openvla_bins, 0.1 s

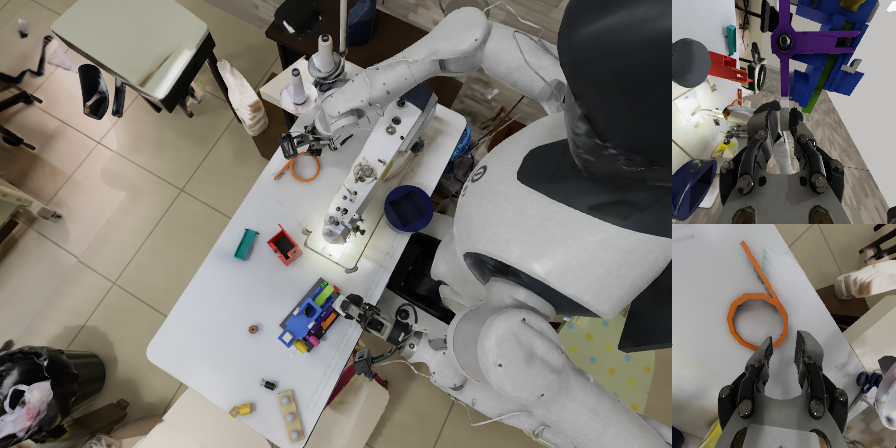R -101 -244 1039, -47 19 86, -34 -94 3, 31. L 24 189 743, -88 -44 18, -17 -5 -98, 11. Camera 1017, 0 -24 -97

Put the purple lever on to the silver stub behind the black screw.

128 128 128 128 128 128 68 128 128 128 128 128 128 60
